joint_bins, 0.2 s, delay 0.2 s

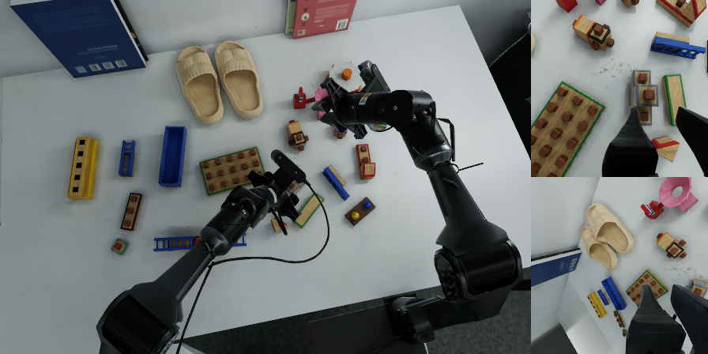R joints 4 102 -92 27 55 47, 448 -178 228, 44 42 -79, -63 -48 -61, 27. L joints -47 113 -85 -7 36 12, 326 -77 100, 29 -42 -86, -83 -56 0, 46. Camera 118 13 930, 29 -6 -96, -19 -98 0

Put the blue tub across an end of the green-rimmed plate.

128 128 128 128 128 128 68 129 128 127 126 130 131 123
